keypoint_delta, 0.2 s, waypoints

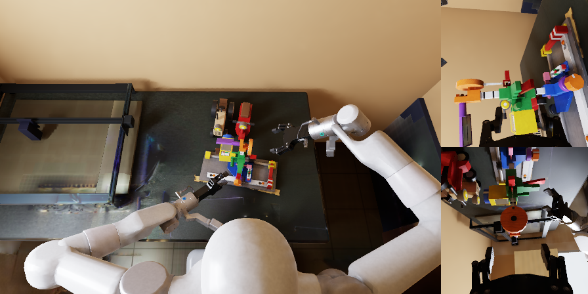R 183 866 426, -69 72 11, -16 0 -99, 67. L 10 1033 347, 78 18 60, -8 98 -19, 53. Camera 1191, 0 91 42, 100 0 0

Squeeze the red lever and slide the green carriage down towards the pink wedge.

R500500500499499496501500505 L512522505507485506502474494
